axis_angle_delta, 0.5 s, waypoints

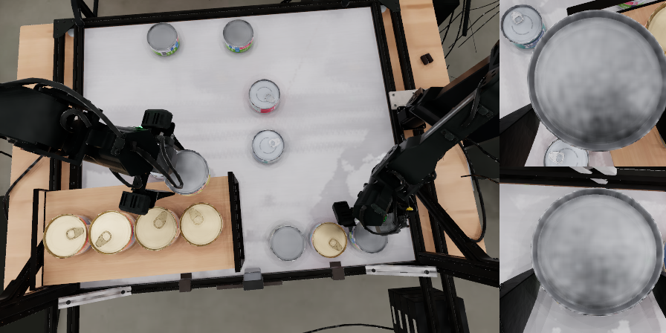R -265 -306 30, -55 -3 -83, -6 100 0, 79. L -126 118 225, -12 -44 -89, -96 28 -1, 77. Camera -231 -22 789, 18 -1 -98, -8 -100 -1

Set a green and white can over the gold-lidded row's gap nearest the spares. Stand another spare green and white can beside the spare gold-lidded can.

right position: -0.2 0.1 -0.8; rotation: 0.13 0.98 0.13 0.5; gripper: 3.8
left position: -9.3 2.8 -0.1; rotation: -0.01 0.04 -1.00 9.0; gripper: 3.7
